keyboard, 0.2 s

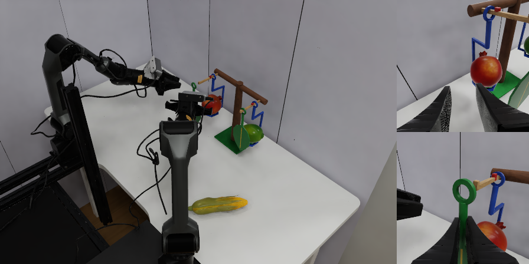R -19 853 1118, 23 0 97, 97 0 -23, 8. L -84 865 1218, 94 29 18, 19 1 -98, 30. Camera 1080, 0 68 74, 100 0 0

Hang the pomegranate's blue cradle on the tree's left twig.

R> x8
